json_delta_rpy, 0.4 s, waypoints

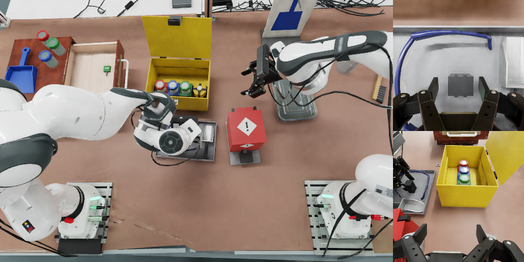R 455 -149 171, 7 70 -71, 99 -10 0, 88. L 269 97 44, 34 -4 -94, -10 -99 0, 62. Camera -39 5 1038, 32 4 -95, -1 -100 -5

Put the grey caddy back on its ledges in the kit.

{"right": {"position": {"x": 0.1, "y": -0.1, "z": -0.1}, "grip": 0.99}, "left": {"position": {"x": 0.6, "y": -3.7, "z": -7.2}, "rotation": {"roll": 0.0, "pitch": 0.2, "yaw": 0.0}, "grip": 0.21}}
